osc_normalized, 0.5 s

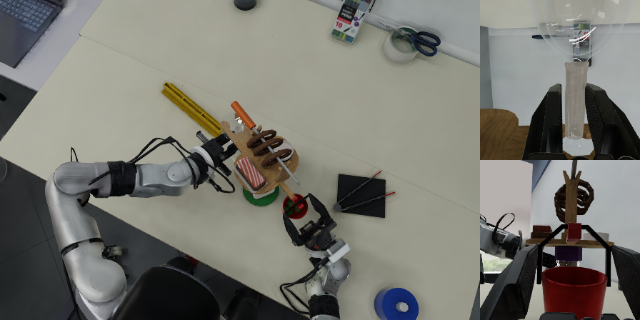R 303 -89 173, 35 73 59, 90 -44 1, 59. L 391 93 146, 89 -34 -30, 35 94 -3, 16. Camera 106 -58 940, 29 14 -95, 45 -89 0

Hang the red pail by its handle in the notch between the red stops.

[0.002, 0.000, 0.002, 0.000, 0.000, -0.011, -0.80, 0.001, 0.002, 0.001, -0.001, -0.005, -0.001, 0.16]
